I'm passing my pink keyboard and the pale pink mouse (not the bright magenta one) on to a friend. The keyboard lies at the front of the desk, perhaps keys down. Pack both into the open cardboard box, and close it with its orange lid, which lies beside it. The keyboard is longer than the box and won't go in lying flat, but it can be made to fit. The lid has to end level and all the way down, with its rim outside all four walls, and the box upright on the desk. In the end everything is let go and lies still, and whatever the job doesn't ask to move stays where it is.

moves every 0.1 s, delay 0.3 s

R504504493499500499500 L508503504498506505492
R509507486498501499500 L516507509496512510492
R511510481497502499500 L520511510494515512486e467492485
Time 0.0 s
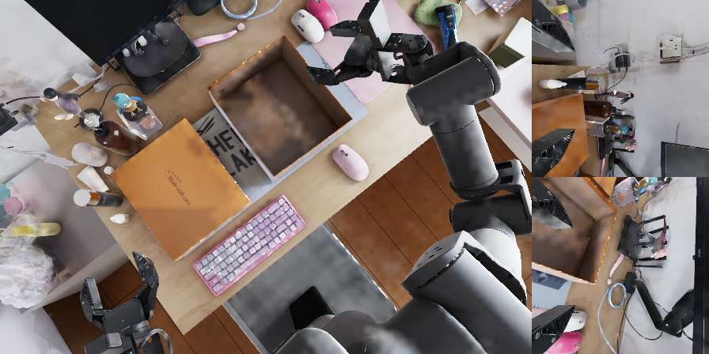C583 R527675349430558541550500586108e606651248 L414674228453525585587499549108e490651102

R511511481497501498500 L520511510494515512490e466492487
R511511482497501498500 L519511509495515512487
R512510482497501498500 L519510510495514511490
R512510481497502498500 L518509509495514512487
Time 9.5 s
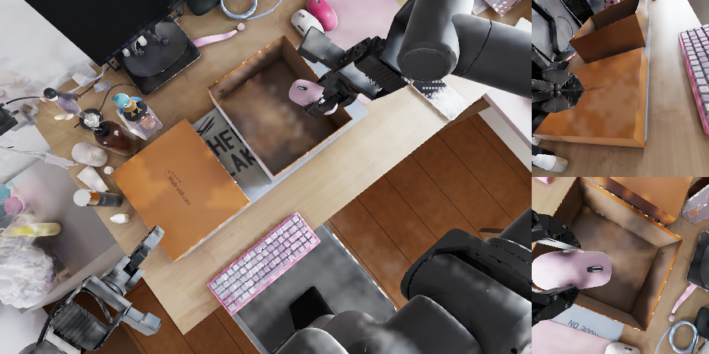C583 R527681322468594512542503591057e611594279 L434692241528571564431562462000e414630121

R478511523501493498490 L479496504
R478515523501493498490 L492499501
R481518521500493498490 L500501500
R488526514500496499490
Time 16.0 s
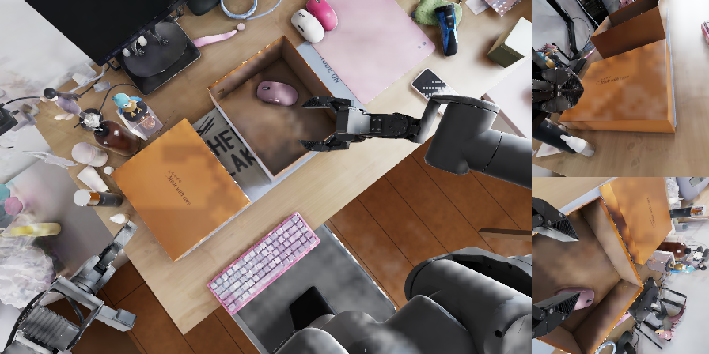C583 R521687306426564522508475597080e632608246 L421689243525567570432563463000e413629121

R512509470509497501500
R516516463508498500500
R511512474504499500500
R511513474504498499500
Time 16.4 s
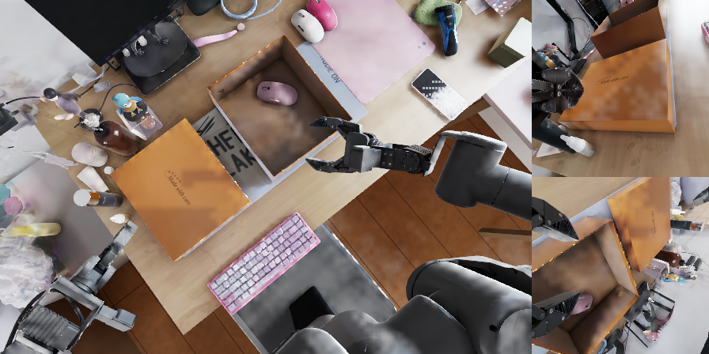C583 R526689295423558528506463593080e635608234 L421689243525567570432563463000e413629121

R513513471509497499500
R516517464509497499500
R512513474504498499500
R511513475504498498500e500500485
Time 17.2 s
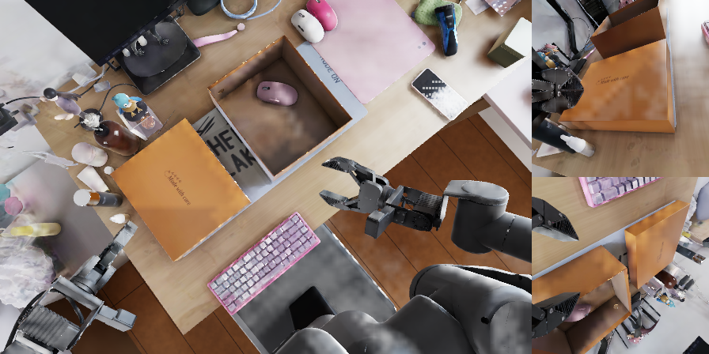C583 R534697274421551535498442581080e637605220 L421689243525567570432563463000e413629121

R509512470509495499500
R511517465509494499500
R506511478505496500500
R505510478505496500500
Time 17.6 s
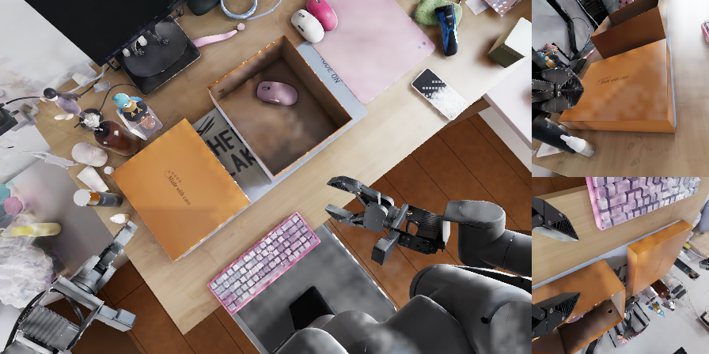C583 R539703261420547537492430571080e637606216 L421689243525567570432563463000e413629121

R504511471510494500500
R506514467510494500500
R502514467510494501500
R500514466510493502500
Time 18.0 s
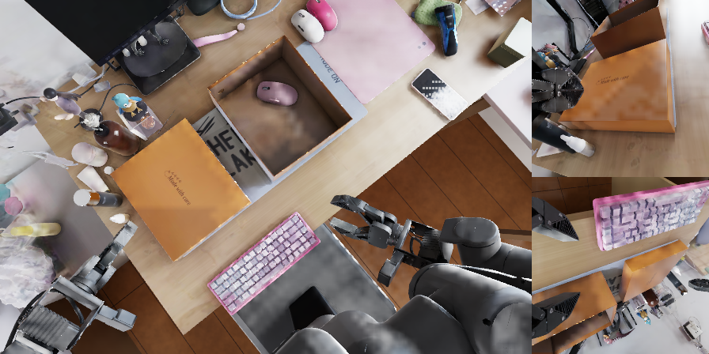C583 R541706253417543536488423563080e636608213 L421689243525567570432563463000e413629121

R499512470509494502500
R495512471510494503500
R490512468511494504500
R490511472509495503500
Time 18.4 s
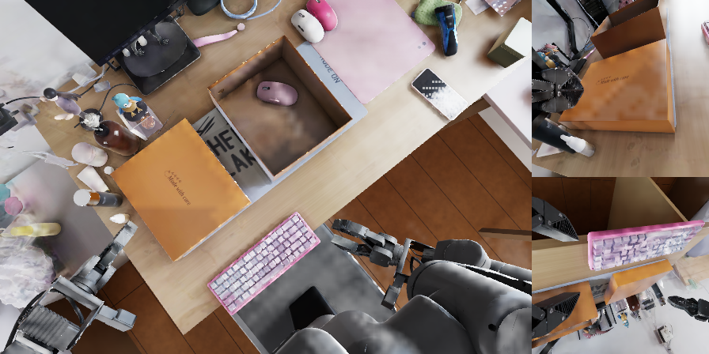C583 R542711239413535534484414548080e634614208 L421689243525567570432563463000e413629121

R488510473509494504500
R485510471510493506500
R485510475508495505500
R483509476509495505500
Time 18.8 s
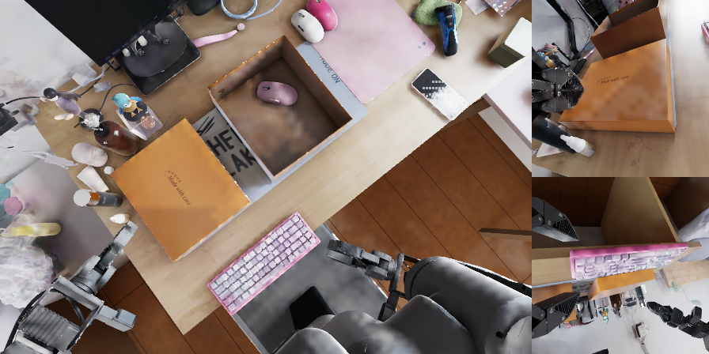C583 R539715228408525530485407532080e630622202 L421689243525567570432563463000e413629121

R482508475510494506500
R482508477508494505500
R490506487504497503500
R492504490504498502500
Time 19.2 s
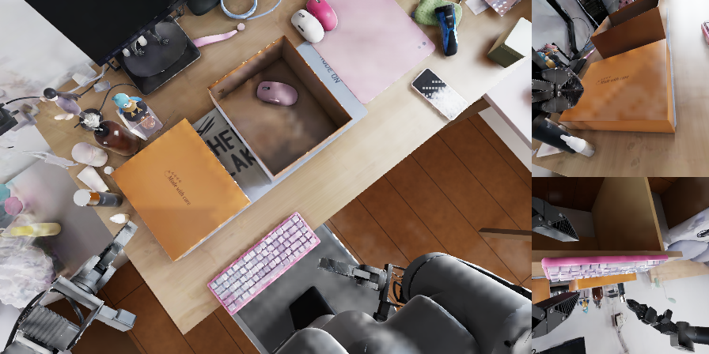C583 R533718217404513525491402517080e625630199 L421689243525567570432563463000e413629121

R491504487505497502500
R491504488504497503500
R493504490503497502500
R494503492502498502500
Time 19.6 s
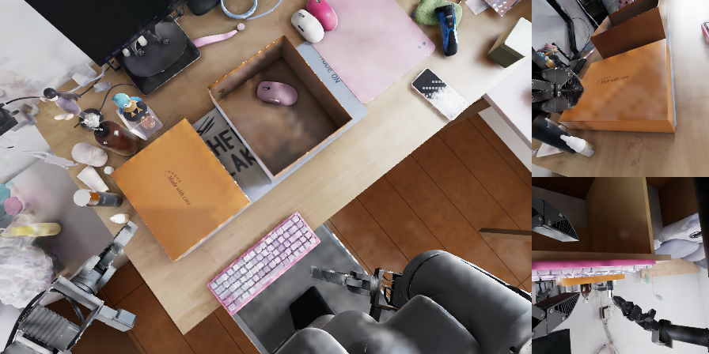C583 R528720211402507521495400508080e620637197 L421689243525567570432563463000e413629121

R495502493502498502500
R495503493502498501500
R495502493502498501500
R495502492502498501500
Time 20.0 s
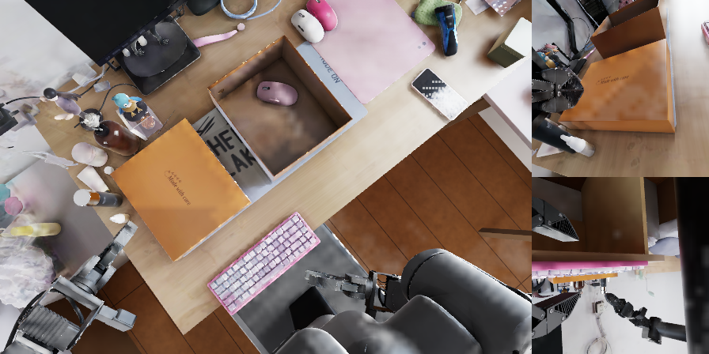C583 R525721207402502518498400503080e617640196 L421689243525567570432563463000e413629121

R497502495
R499501497
hold
hold
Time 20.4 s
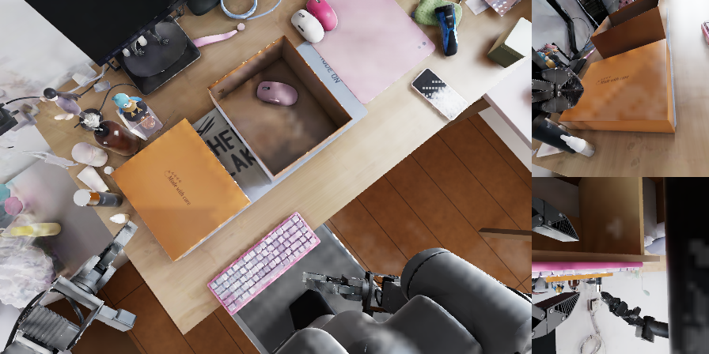C583 R523721205401500515500400500080e616642196 L421689243525567570432563463000e413629121

hold
hold
hold
R486500504500494500500
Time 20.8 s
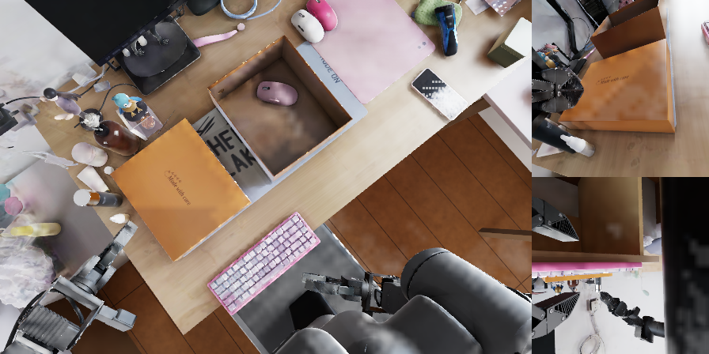C583 R523722205401500515500400500080e615643196 L421689243525567570432563463000e413629121

R471499508500489500500
R474497511501491501500
R473497506501495501500
R468500502500496500500
R472498504
R477497503
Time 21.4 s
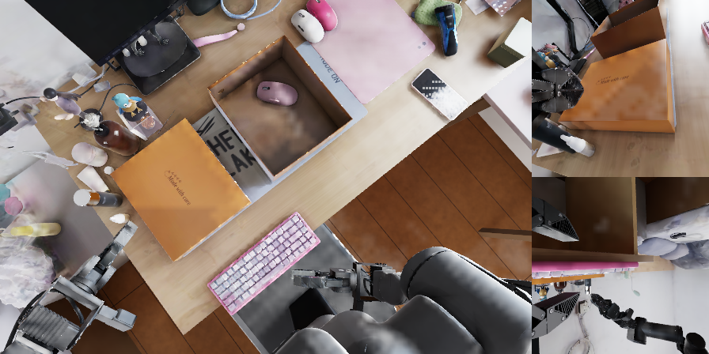C583 R514722207400501504499400500080e615646201 L421689243525567570432563463000e413629121

R478499501
R485498501500500501460
R495499501501500501460
R500500500500500500460
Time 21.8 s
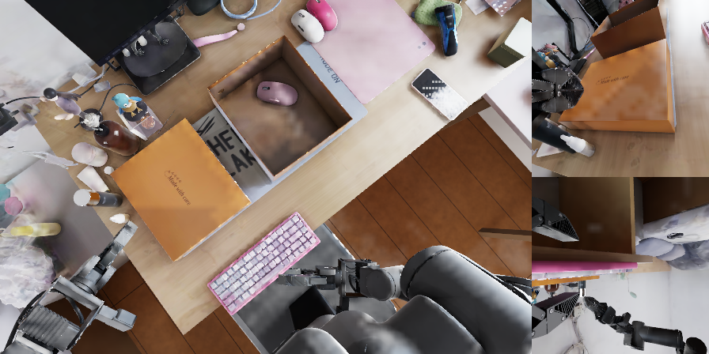C583 R504722207400501502499400501080e612649203 L421689243525567570432563463000e413629121

R500500500500500500460
R499500500500500500460
R500500500500500500470
R499498501500500501475
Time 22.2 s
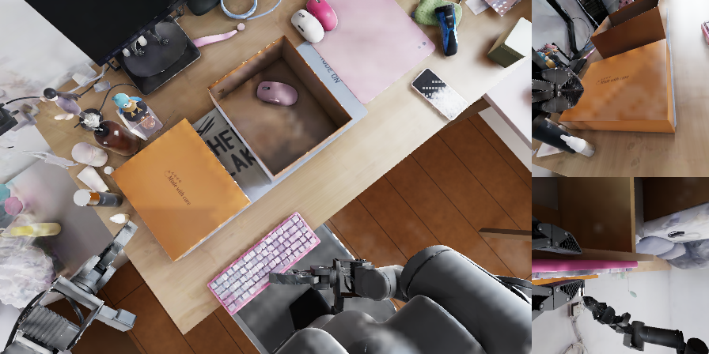C583 R502721207400500502500400500031e611650202 L421689243525567570432563463000e413629121

R499498501500500501475
R499498501500500501475
R499493500
R499488500
R500480501
R500475501
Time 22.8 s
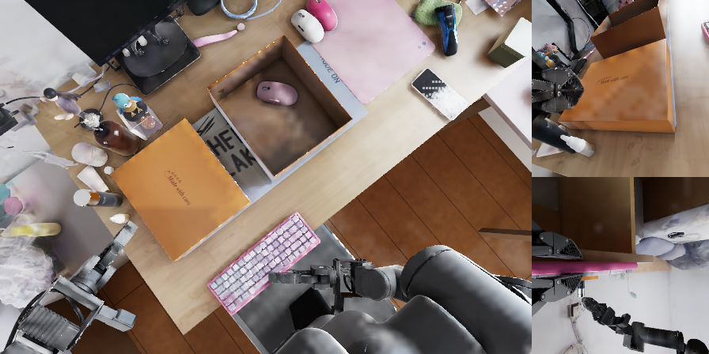C583 R502722207400501502499400500026e611650202 L421689243525567570432563463000e413629121

R500472501
R500472500
R500482501
R500491500e505496505
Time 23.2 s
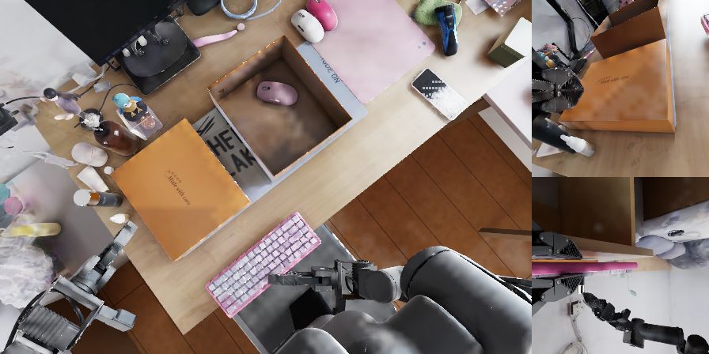C583 R501715207400501502499400500026e614646202 L421689243525567570432563463000e413629121

R500496501e503499505
R499495500
R498495501
R498495502
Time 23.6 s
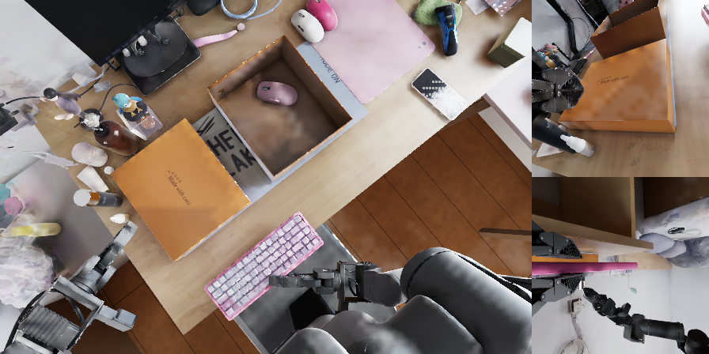C583 R502711207400501502499400500026e618643203 L421689243525567570432563463000e413629121

R498495502
R499496501
R499497501
R499497501
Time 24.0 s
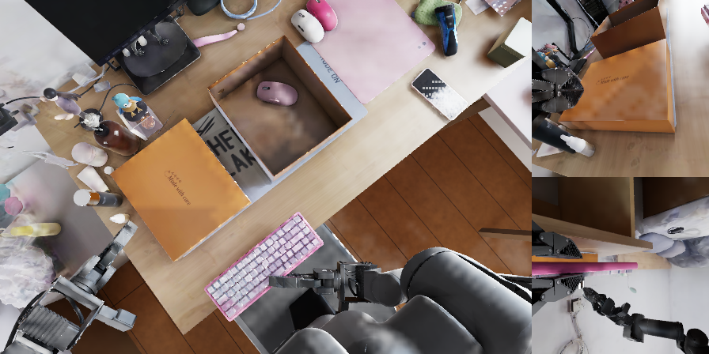C583 R502710207400501502499400500026e618643204 L421689243525567570432563463000e413629121

R500484521502500500490
R502471540504501500490
R503464551506502501490
R503464546504502500490
R503462545502505499490
R502460544500507499490
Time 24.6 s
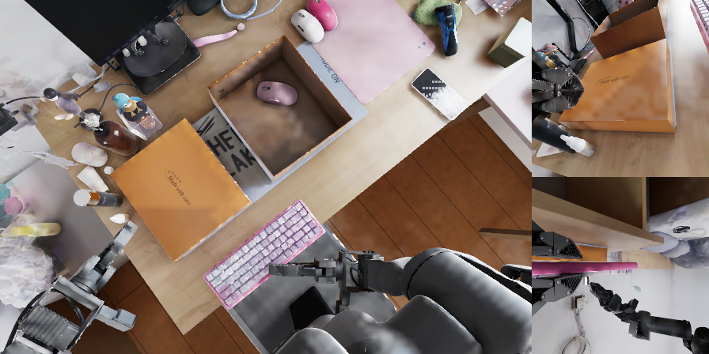C583 R502704218400501503499400497026e622639208 L421689243525567570432563463000e413629121

R500461544497508499490
R498463547495509499490
R497471542494508499490e508485515
R497478535494506499490e506489515
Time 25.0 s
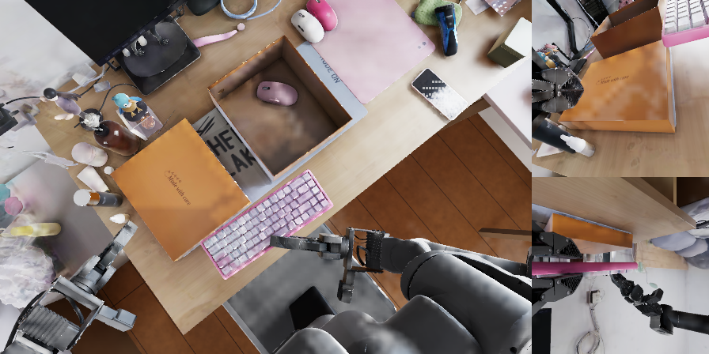C583 R502690237401504512496400497026e628631215 L421689243525567570432563463000e413629121

R496482531493505498490
R497485520496504499490
R496486521496504499490
R496488529491506499490
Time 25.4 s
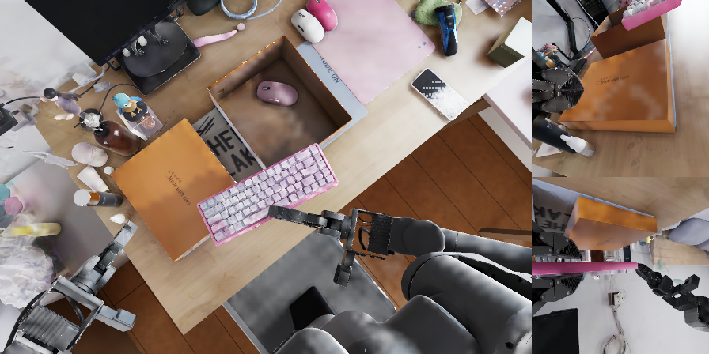C583 R501680255403510524492401511026e631626220 L421689243525567570432563463000e413629121

R495483536491507499490
R493483535491506499490
R493483535491506499490
R494485530492506499490
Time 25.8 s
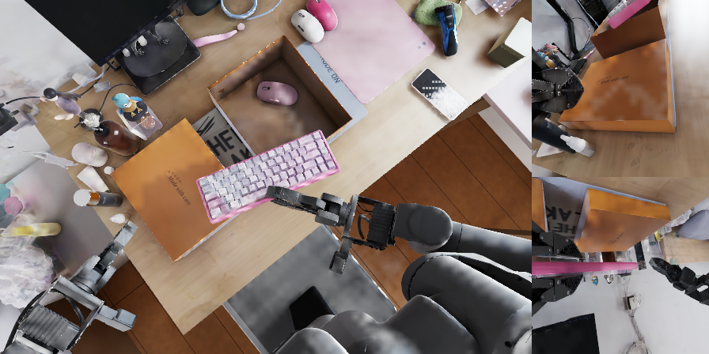C583 R501677264406516529490403522026e631625221 L421689243525567570432563463000e413629121

R494485531491506500490
R494485534489506499490
R495485529493505500490
R494483528492505500490
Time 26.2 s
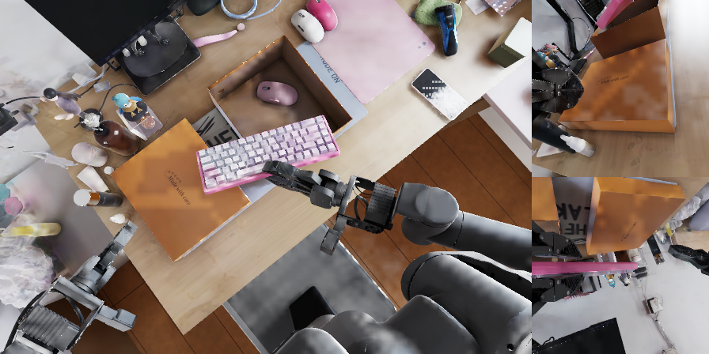C583 R499674277410525535490408539026e631626224 L421689243525567570432563463000e413629121

R495486532487506499490
R496483526493504500490
R497482525493504500490
R498486530486506499490
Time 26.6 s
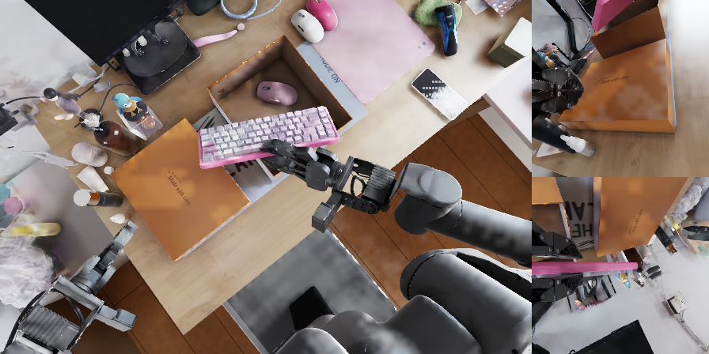C583 R498672291415537537491420559026e628631228 L421689243525567570432563463000e413629121

R499481536486507500490
R499478534486506500490
R502480531486506500490
R502480530487507501490
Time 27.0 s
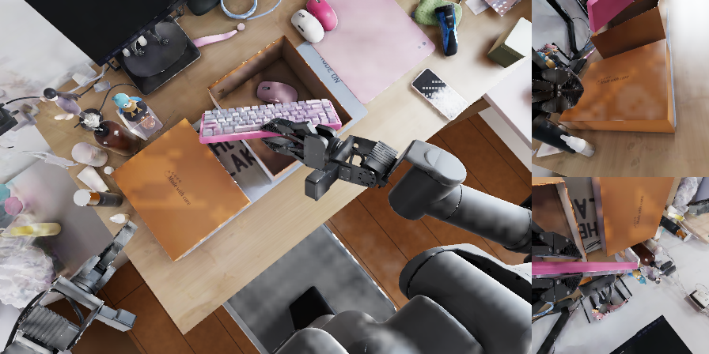C583 R498670301419547535494434575026e625635233 L421689243525567570432563463000e413629121

R504483527486507501490
R505484525485507501490
R505484524486507502490
R505484522487507502490
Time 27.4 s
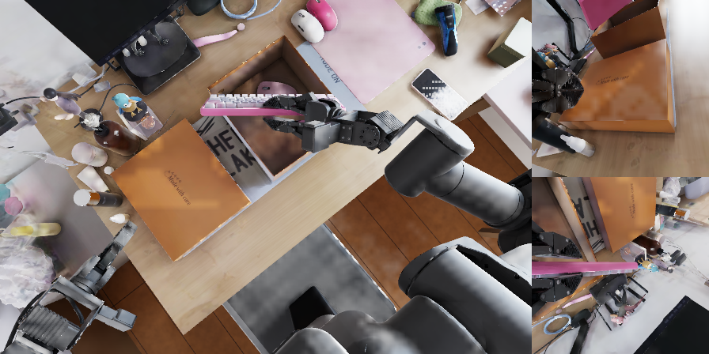C583 R500668310423556530501453588026e620640241 L421689243525567570432563463000e413629121

R502487515493505502490
R502488513494504503490
R503491511491505503490
R503491513492505502490
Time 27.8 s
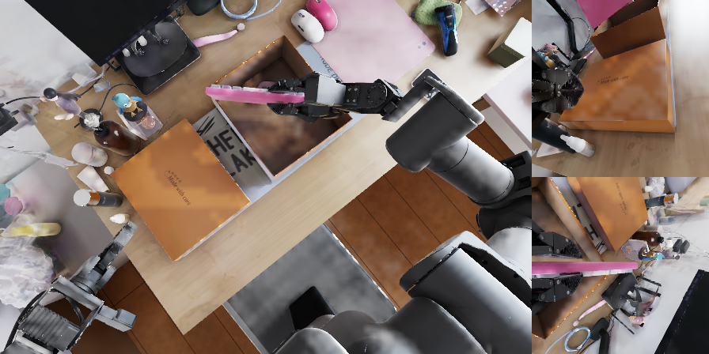C583 R503666317426562524510474596026e614643249 L421689243525567570432563463000e413629121

R501490509496503502490
R501491508496503502490
R502492508493503503490
R502491510492504503490
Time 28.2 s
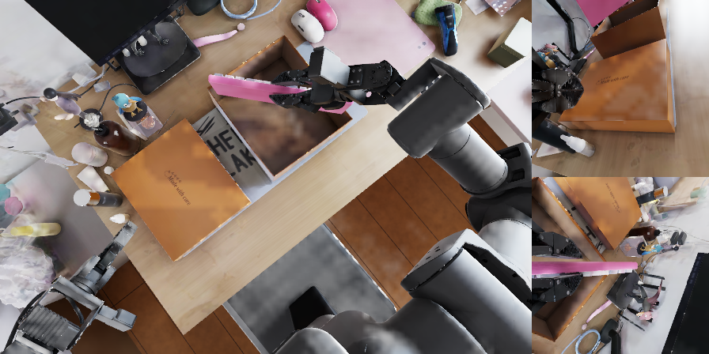C583 R504665320426564521517487598026e610644253 L421689243525567570432563463000e413629121

R503492510493504502490
R500492507497502502490
R499493504
R499494502
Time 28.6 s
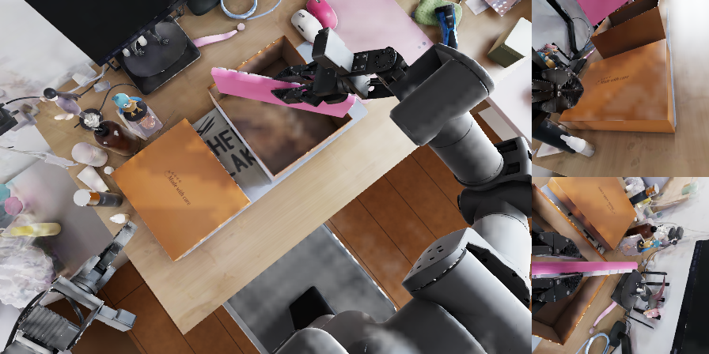C583 R506664322426565517522499598026e607645256 L421689243525567570432563463000e413629121

R499495501
R499495502
R499494502
R499494502
R499495502
R499508502
R498521502
R500534499
R500536498
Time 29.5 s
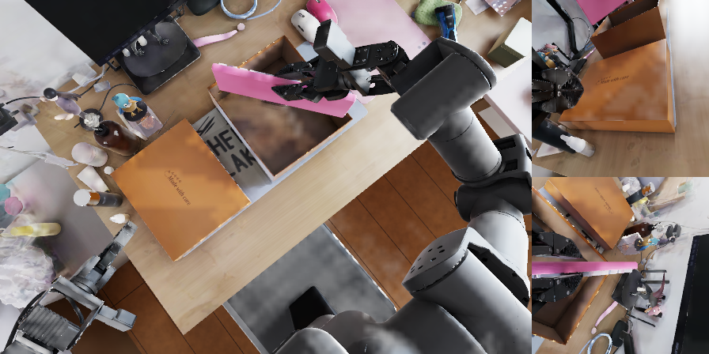C583 R506664323425564517523501597026e606646257 L421689243525567570432563463000e413629121

R501525499
R500525499
R499529501
R500525498
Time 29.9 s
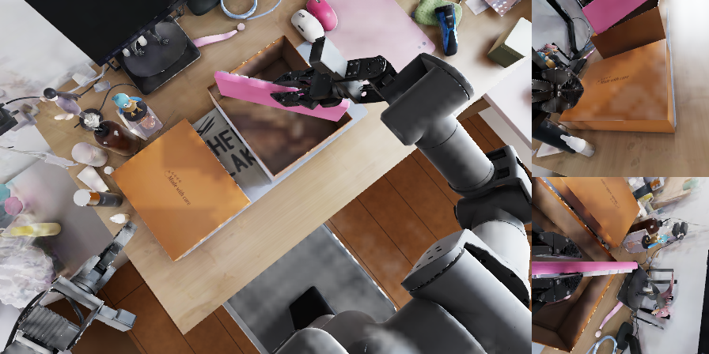C583 R506676323425564517523501597026e607648251 L421689243525567570432563463000e413629121

R500525498
R499528501
R500524499
R499518498
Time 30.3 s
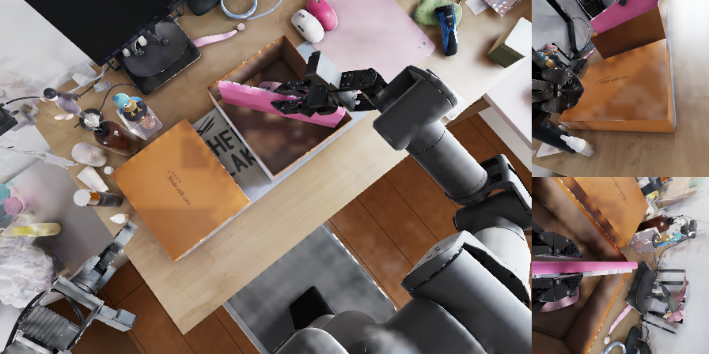C583 R506687323425564517523501597026e607650248 L421689243525567570432563463000e413629121

R499515501
R500515499
R500511498
R499504500501499501537
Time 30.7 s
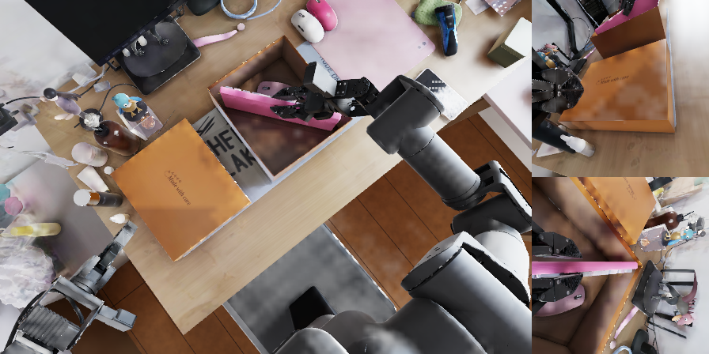C583 R506697323425564517523500597026e606651245 L421689243525567570432563463000e413629121

R500500500501499500537
R501501500500500500533
R501501499499500500515
R501502499
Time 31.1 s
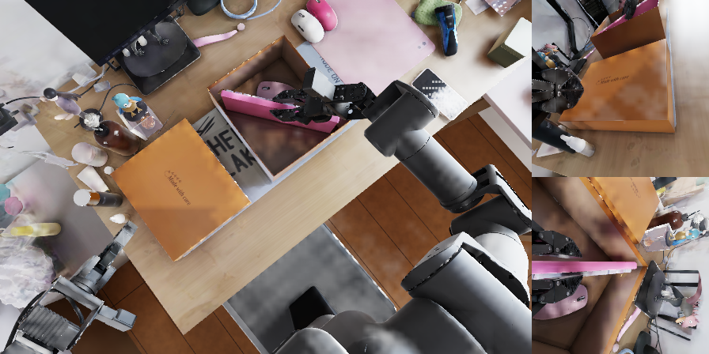C583 R505701323425564518523500597038e606652244 L421689243525567570432563463000e413629121

hold
hold
hold
R501491500
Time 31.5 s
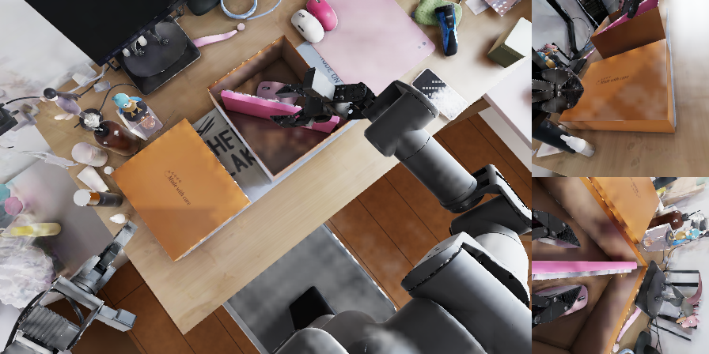C583 R505701323425564517523500597061e606652244 L421689243525567570432563463000e413629121

R500482500
R502471502
R504466501
R506463501
R507463500
R505476500
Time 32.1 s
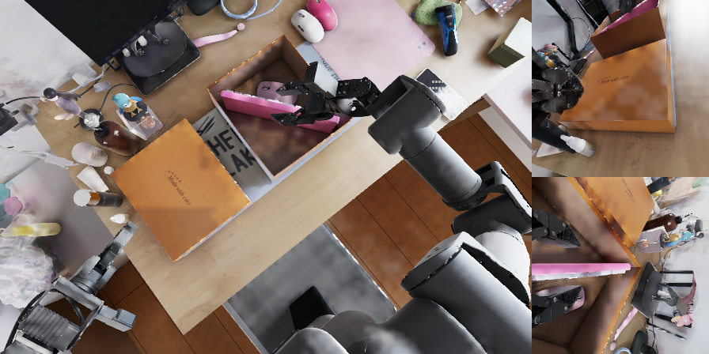C583 R506693322425564517523501597061e607651246 L421689243525567570432563463000e413629121

R490494494502493496507 L499501501500500500514
R477507485502486492507 L499503503500500500511
R481506489501489494506 L499503503500500500509
R481506489501490495510 L498503503500500500513
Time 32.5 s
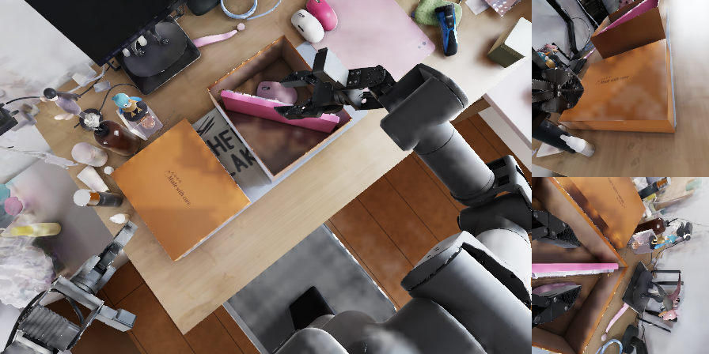C583 R507682322425564516521500598062e608648249 L421689244525567570432563463001e413629121

R476509485502486493508 L497504503500500501512
R481505488502489494506 L499503502501500500508
R481505488503489494510 L499503503501500500514
R476509483503486493508 L497505503500500500512
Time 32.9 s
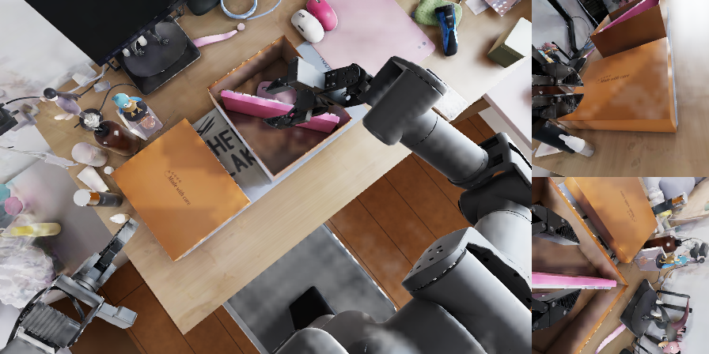C583 R498686316430571504504498600071e606644258 L420691245525567570432563463015e413630122

R482506487502490495506 L499503502500500500509
R482506487503489495510 L498502503500500500514
R479510482504486492508 L498504504500500500512
R483506486502490494507 L498503503500500500509
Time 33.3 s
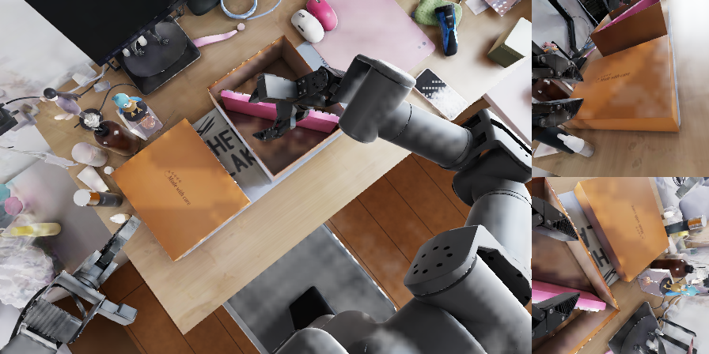C583 R489689309437577495485495599082e600640268 L419692246525567570432564463031e413632124

R483506487503490494510 L498503502500500501514
R480512482504486491508 L498504503500500501512
R484508484502490495506 L499502503500500500508
R486510487502491494505 L498503503500500500514
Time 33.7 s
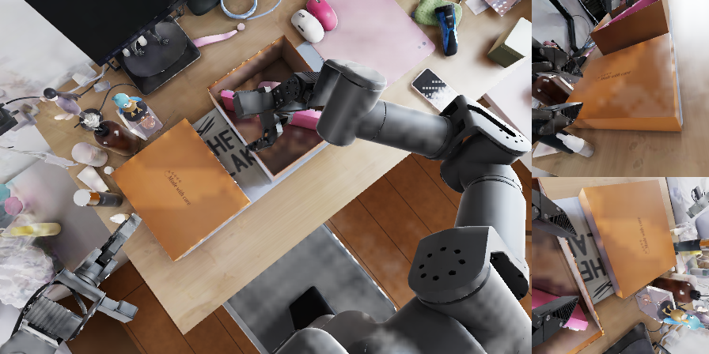C583 R483692304445583489471493595090e593639274 L419693246525567570432564463043e414633125

R485518483503488489500 L498506504500500500512
R482520477503486487500 L499510505500501500519
R485518481504488488500 L499511504500501500513
R490513488503492492500 L499508503500500500509
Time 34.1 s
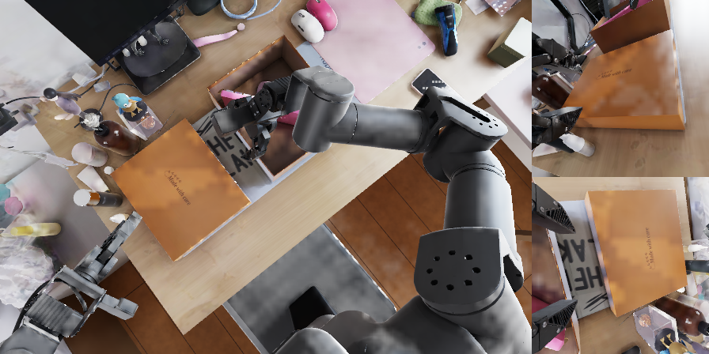C583 R477698297457589485455494589098e584638279 L418695248524567570432563463058e414634126

R494513493501496495500 L500506502
R498515498501498496500 L500506502
R499515497501498497500 L500506501
R499512498501498498500 L500505501
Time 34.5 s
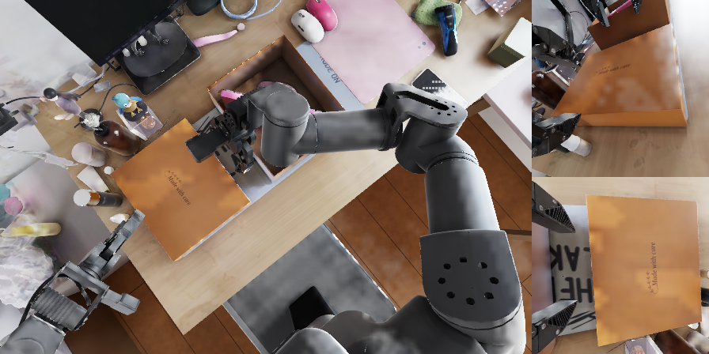C583 R472705290472595483442498582099e571638283 L418699249525567570432563463073e414636128

R500509498 L500504500
R499508499500499499500 L501504500
R500508498500498498500 L501504500
R500508498 L501504500
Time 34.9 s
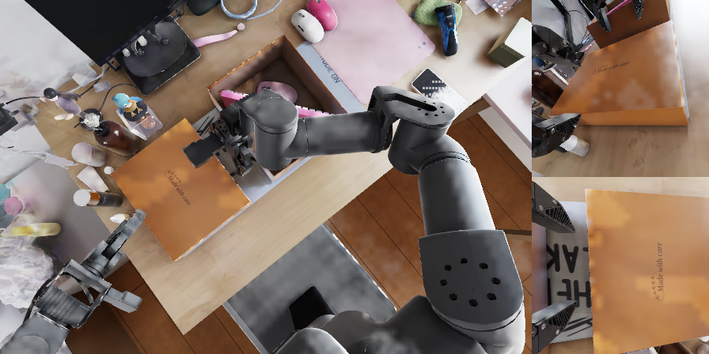C583 R472710289476596484440499580099e568639283 L418701249525567570432563464074e415637129

R499507499501499499500 L500504500
R500505499 L500503500
R500503499 L500502500
hold
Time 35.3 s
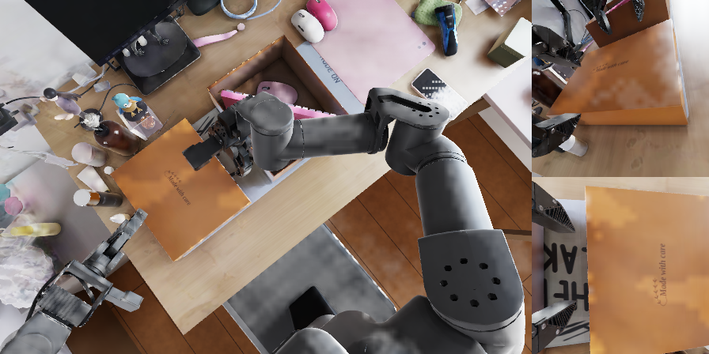C583 R472713289478596484438499579099e567639282 L418702249525567570432563464074e415637129

hold
hold
hold
R500503499 L501503500
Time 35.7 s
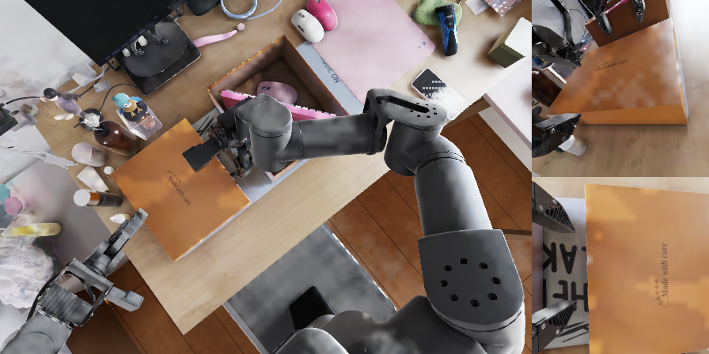C583 R472714289479596484438499579099e566640282 L418702250525567570432563463074e415638129

R499506499 L502506501
R500507499 L502506500
R500507499 L502505500
R500507499 L501506501
R500506499 L502505501
R500507499 L502505500
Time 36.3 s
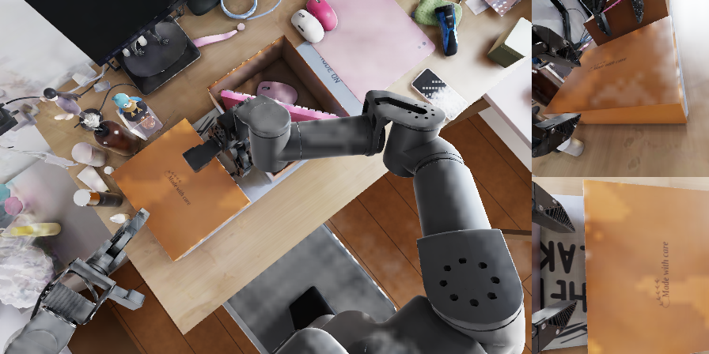C583 R471716289479596484438499579099e566641282 L419704250525567570432563464074e416639129

R500508499 L502506500
R500507499 L502506500
R500507499 L502506501
R500507499 L502506501
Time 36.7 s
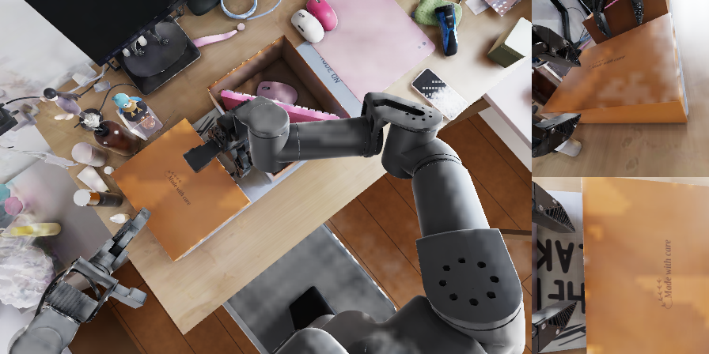C583 R471718289479596485438499579099e565641281 L419706250525567570432563464074e416640130

R500507499 L502505501
R500507499 L502505500
R500507499 L502506500
R500507499 L502505500
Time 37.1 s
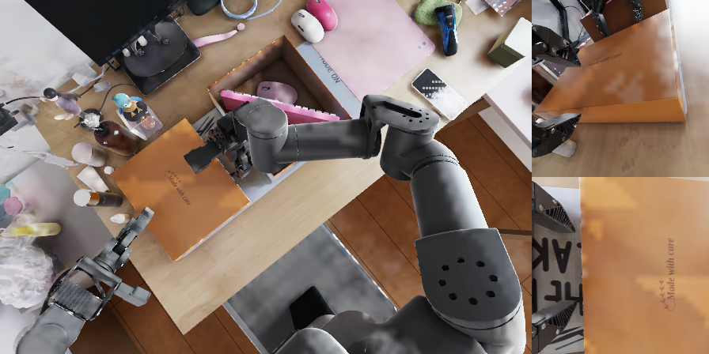C583 R470720289479596484438499579099e565642280 L420708251525567570432563463074e417641130

R500507499 L502505501
R500507499 L502506501
R500506499 L502505501
R501504499 L501503500
